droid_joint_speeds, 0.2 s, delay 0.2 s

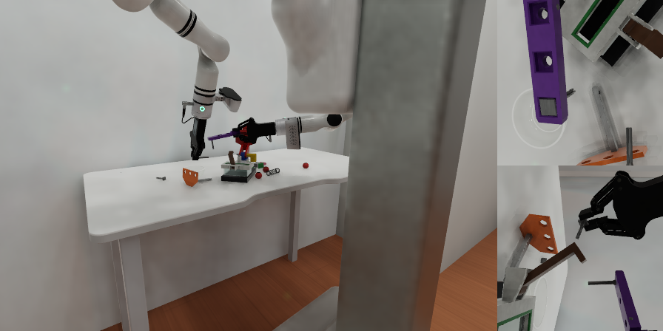R joints 4 115 -150 -72 30 -27 -109, 318 75 168, 66 74 -12, 2 15 99, 17. L joints -39 -70 -22 -118 -27 63 187, 306 240 109, 39 0 -92, -91 17 -38, 11. Camera -428 576 273, 78 -58 -24, -60 -80 0

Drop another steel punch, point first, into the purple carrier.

[0.00, 0.00, 0.00, 0.00, 0.00, 0.00, 0.00, 0.96, 0.31, 0.03, 0.27, -0.19, 1.06, 0.04, 0.15, 1.00]
